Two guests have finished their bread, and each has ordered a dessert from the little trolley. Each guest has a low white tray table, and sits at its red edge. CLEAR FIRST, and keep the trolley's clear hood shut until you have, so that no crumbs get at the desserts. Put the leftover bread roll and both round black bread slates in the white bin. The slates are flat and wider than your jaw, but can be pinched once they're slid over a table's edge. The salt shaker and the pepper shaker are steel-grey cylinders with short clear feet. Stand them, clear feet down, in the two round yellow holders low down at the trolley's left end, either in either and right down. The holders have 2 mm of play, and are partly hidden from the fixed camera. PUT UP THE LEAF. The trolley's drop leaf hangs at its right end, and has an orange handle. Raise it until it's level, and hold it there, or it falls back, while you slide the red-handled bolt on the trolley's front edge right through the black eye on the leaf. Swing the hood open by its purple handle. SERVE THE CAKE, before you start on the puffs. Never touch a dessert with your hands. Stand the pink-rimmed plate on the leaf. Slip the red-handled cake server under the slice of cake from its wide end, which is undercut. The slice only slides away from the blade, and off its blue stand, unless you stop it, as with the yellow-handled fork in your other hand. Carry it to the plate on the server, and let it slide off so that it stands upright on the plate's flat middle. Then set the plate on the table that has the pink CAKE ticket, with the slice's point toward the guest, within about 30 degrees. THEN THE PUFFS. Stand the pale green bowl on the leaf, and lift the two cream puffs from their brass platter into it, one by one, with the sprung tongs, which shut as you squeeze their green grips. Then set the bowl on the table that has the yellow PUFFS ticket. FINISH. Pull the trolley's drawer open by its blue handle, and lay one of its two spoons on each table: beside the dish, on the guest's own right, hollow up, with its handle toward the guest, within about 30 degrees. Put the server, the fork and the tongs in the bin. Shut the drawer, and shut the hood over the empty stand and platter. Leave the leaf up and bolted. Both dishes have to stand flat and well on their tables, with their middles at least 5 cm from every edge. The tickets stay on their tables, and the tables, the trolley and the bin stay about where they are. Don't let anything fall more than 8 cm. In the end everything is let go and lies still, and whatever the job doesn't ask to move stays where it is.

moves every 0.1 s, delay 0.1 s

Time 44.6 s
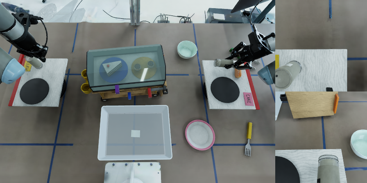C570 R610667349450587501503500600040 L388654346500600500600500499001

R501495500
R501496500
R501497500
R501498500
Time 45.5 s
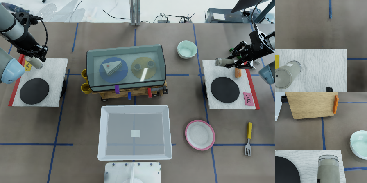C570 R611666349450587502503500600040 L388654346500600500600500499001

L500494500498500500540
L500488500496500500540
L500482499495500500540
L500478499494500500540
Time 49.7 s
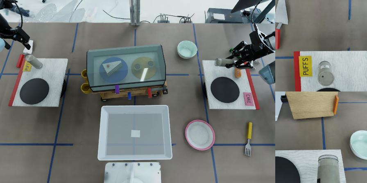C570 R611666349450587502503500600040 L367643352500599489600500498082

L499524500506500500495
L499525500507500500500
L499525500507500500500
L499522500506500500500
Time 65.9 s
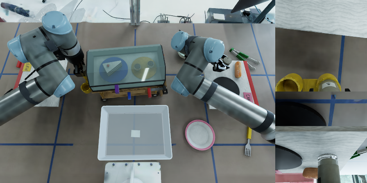C570 R609662348585552498503500600058 L429670341493600499489500599054

R500502500500500527500 L501480500
R499502500501500529500 L502478500
R499502500501500530500 L502477500
R498502500501500531500 L502477500
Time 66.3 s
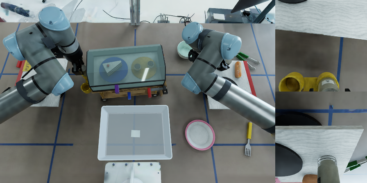C570 R609663348574568498503500600058 L429666341493600499489500599054

R498501500501499531500 L501477500
R498501500501499531500 L501477499
R498501499501499529500 L501478499
R498500499500500524500 L501482499
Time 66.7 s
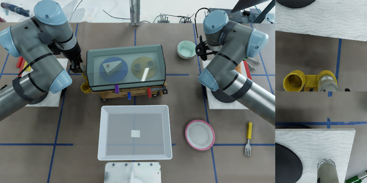C570 R608663348551586499503500600058 L429660341493600499489500599054

R498500499500500524500 L502487499
R498500499500500525500 L502492500
R498500500500500527500 L502496500
R498500500501500529500 L501498500
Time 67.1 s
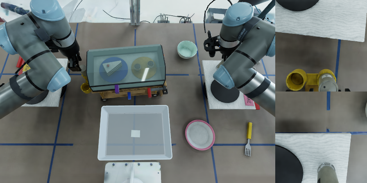C570 R607663348535594499503500600058 L429657341493600499489500599054

R498500499501500530500
R498500499501500531500
R499500499501500524500
R500500499500500516500
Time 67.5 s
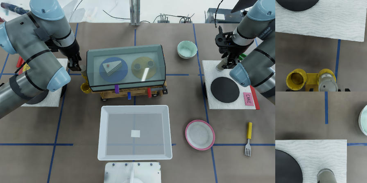C570 R607663348511599500503500600058 L429657341493600499489500599054

R501500499500500509460
R501501499500500504460
R502501499500500502460
R502501499
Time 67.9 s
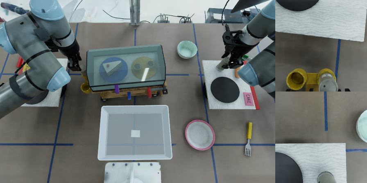C570 R606663348501600500503500600052 L429657341493600499489500599054

R502501499500500500460
R501501499499500500460
R501501499499500499460
R501501499499500499460
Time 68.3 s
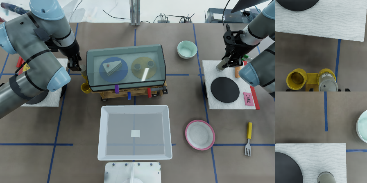C570 R607663348500600500503500600040 L429657341493600499489500599054

hold
hold
hold
hold
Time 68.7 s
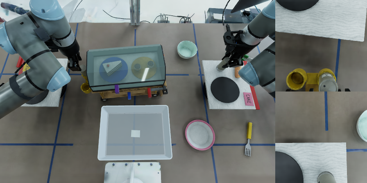C570 R607663348500600500503500600040 L429657341493600499489500599054

R500497500
R500493500
R500491500
R499488500
R497486501
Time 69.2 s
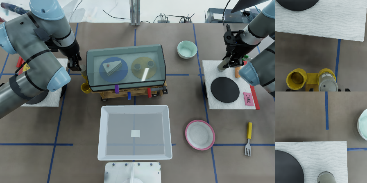C570 R608662347501600499503501600040 L429657341493600499489500599054

R497486501
R497487502
R497488502
R497488502
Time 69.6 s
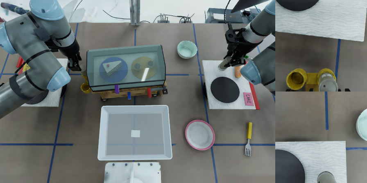C570 R608660347501600499503501600040 L429657341493600499489500599054

R497489501
R497490501
R497490501
R497491501
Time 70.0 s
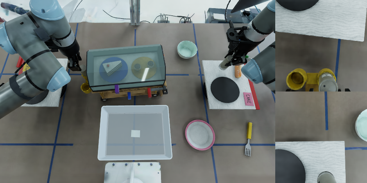C570 R608658347501600499503501600040 L429657341493600499489500599054

R497492502
R496492502
R496493502
R496493501
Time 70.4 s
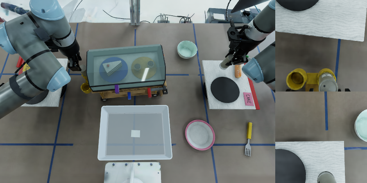C570 R608657347501600499503501600040 L429657341493600499489500599054

R497493501
R497493501
R497493501
R497493502
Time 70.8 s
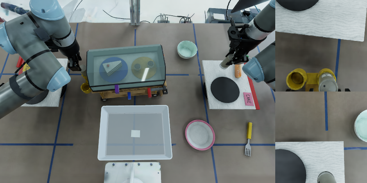C570 R608656347501600499503501600040 L429657341493600499489500599054

R497493502
R497493502
R497493501
R497494501
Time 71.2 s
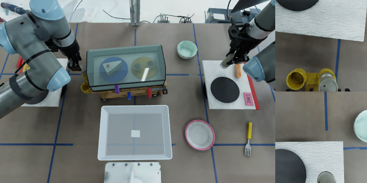C570 R608655347501600499503501600040 L429657341493600499489500599054

R497495501
R497495501
R497496501
R497497501
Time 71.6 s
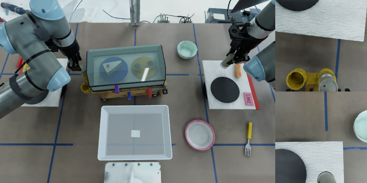C570 R607654347501600499503501600040 L429657341493600499489500599054

R498498501
R499499501
hold
hold
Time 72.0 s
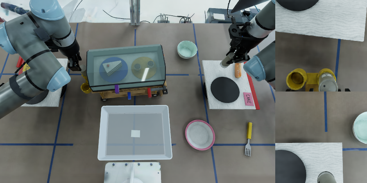C570 R607653348500600500503500600040 L429657341493600499489500599054

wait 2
L493501502500501499500
L472505507499502496500
L441509512499503492500
L405511515499504488500
L376510512500506484500
L396507507500505486500
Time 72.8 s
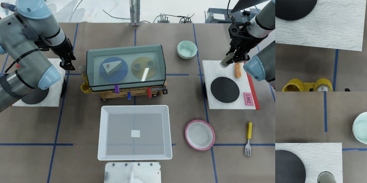C570 R607653348500600500503500600040 L417659343499600498492502600054

L386503499501506485500
L386499490502507485500
L389496483502507485500
L407494482503506487500
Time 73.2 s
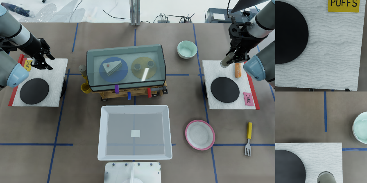C570 R607653348500600500503500600040 L390660344511599498497502600054

L435495485502504491500
L460496489501503494500
L478498494501501497500
L489499497
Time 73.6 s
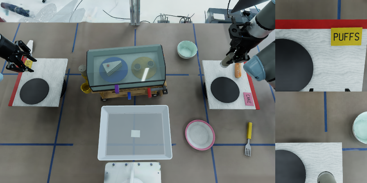C570 R607653348500600500503500600040 L373659340520598499501500600054

L494499499
L497499500
L498499500
hold
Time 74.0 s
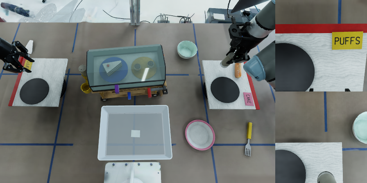C570 R607654348500600500503500600040 L371659340521598500502500600054

hold
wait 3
R497500502
R488501508
R475503518
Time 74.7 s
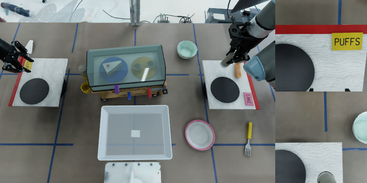C570 R607653348500600500503500600040 L370659340521598500501500600054

R458505529500499500490
R438507539
R418506548500498499490
R397504554500497499490
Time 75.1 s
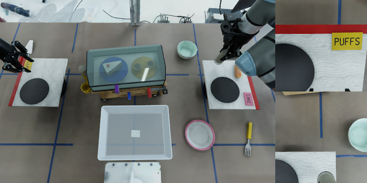C570 R598654354500600500502500600040 L370659340521598500501500600054

R377500557500497498490
R399499544
R385493541500497499490
R370487537500497499490
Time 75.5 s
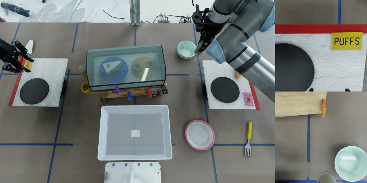C570 R574655367502600500500500600040 L370659340521598500501500600054

R393488528
R374480525
R358471519499497499490
R384475513
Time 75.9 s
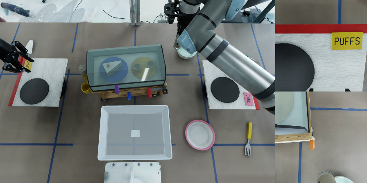C570 R546652375502600500498500600040 L370659340521598500501500600054

R366465506
R401472502
R382462495500498500490
R367450487500497500490
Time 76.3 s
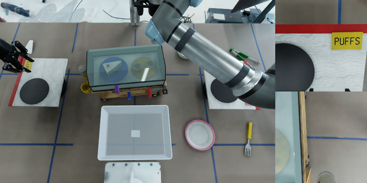C570 R517644378503600499496501600040 L370659340521598500501500600054

R390458487
R378447478
R374439469500497500490
R400450473
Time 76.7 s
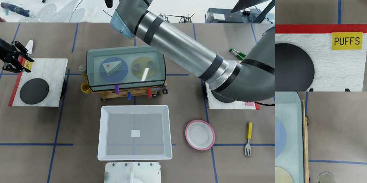C570 R488634376503600499494501600040 L370659340521598500501500600054

R396441466
R398436460500498500490
R421449467
R421444462
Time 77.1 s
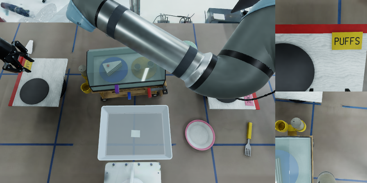C570 R460618367503600500492501600040 L370659340521598500501500600054

R427444461500498501490
R432445460
R441450463
R455461470
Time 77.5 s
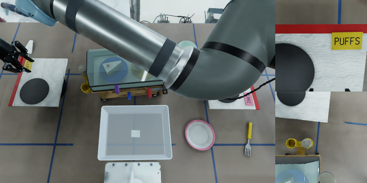C570 R445607360502600500491501600040 L370659340521598500501500600054

R470474479
R482484487
R490492492
R494496495
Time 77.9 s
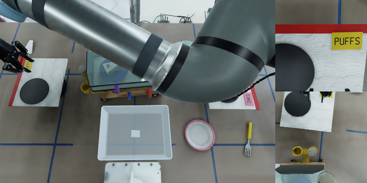C570 R437599355502600500491500600040 L370659340521598500501500600054

R497498497
R498499498
hold
hold
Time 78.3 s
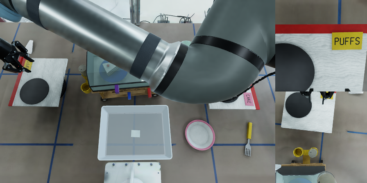C570 R436599354502600500491501600040 L370659340521598500501500600054

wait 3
R498519494
R492565475
R487623445500499500490
R489616448
R492591457
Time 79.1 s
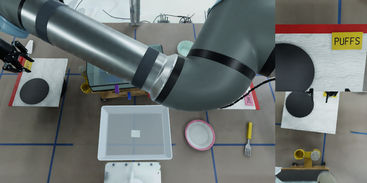C570 R434615347502600500490501600040 L370659340521598500501500600054

R494612438500499501490
R497626422
R498607431
R501595435500500502490
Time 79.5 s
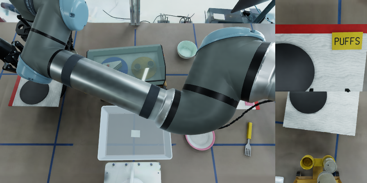C570 R432638334502600500490501599040 L370659340521598500501500600054

R502562455
R502539472
R502522484
R501511493
